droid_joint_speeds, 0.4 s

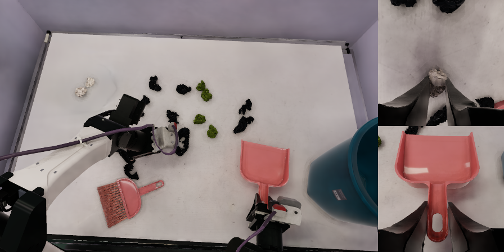R joints 70 55 20 -29 66 62, 191 -199 88, 92 -15 -36, -17 -99 0, 25. L joints -23 108 66 -34 23 55, 326 135 17, 7 -44 -90, -98 -18 2, 18. Camera 147 2 763, 34 1 -94, 4 -100 1

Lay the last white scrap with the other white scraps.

[0.00, 0.00, 0.00, 0.00, 0.00, 0.00, 1.00, 0.00, -0.11, 0.13, -0.24, 0.00, 0.00, 0.84]
